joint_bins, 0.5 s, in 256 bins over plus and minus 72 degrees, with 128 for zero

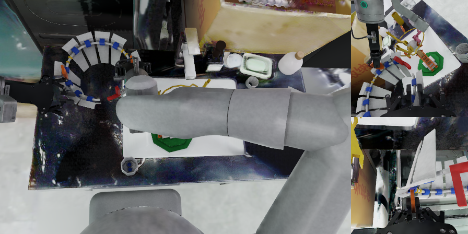R joints 131 14 -124 -106 -13 4 53, 496 17 236, 70 8 -71, -12 99 0, 6. L joints -52 70 48 -95 -44 -20 -72, 391 169 247, 6 -90 -43, -82 20 -53, 11. Camera 138 10 881, 30 -15 -94, -5 -99 15

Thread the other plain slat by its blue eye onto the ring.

134 154 125 139 122 89 117 0 125 129 133 128 127 127 129 42
